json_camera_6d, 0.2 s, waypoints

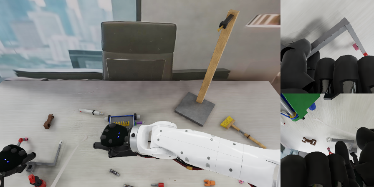R -124 204 622, -36 76 54, 79 55 -25, 22, tips -16 -132 191, -8 -160 191, -19 -117 104, -8 -115 99, 5 -116 88. L -442 275 674, 7 59 81, -1 -81 59, 6, tips -8 150 193, -7 158 186, -13 122 113, 1 121 103, 13 122 90. Camera 695, 0 -69 -73
{"right": {"position": [-0.124, 0.204, 0.622], "rotation": [0.489, -0.337, 0.805, 0.794, 0.554, -0.251], "gripper": 0.022, "thumb": [-0.016, -0.132, 0.191], "index": [-0.008, -0.160, 0.191], "middle": [-0.019, -0.117, 0.104], "ring": [-0.008, -0.115, 0.099], "little": [0.005, -0.116, 0.088]}, "left": {"position": [-0.442, 0.275, 0.674], "rotation": [-0.997, 0.054, 0.051, -0.014, -0.808, 0.588], "gripper": 0.006, "thumb": [-0.008, 0.150, 0.193], "index": [-0.007, 0.158, 0.186], "middle": [-0.013, 0.122, 0.113], "ring": [0.001, 0.121, 0.103], "little": [0.013, 0.122, 0.090]}}

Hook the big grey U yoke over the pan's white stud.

{"right": {"position": [-0.124, 0.204, 0.622], "rotation": [0.489, -0.337, 0.805, 0.794, 0.554, -0.250], "gripper": 0.021, "thumb": [-0.016, -0.132, 0.191], "index": [-0.008, -0.160, 0.191], "middle": [-0.019, -0.117, 0.104], "ring": [-0.009, -0.115, 0.098], "little": [0.005, -0.116, 0.088]}, "left": {"position": [-0.442, 0.257, 0.655], "rotation": [-0.997, 0.051, 0.052, -0.011, -0.810, 0.587], "gripper": 0.000, "thumb": [-0.008, 0.150, 0.193], "index": [-0.007, 0.158, 0.186], "middle": [-0.013, 0.122, 0.113], "ring": [0.001, 0.121, 0.103], "little": [0.013, 0.122, 0.090]}}
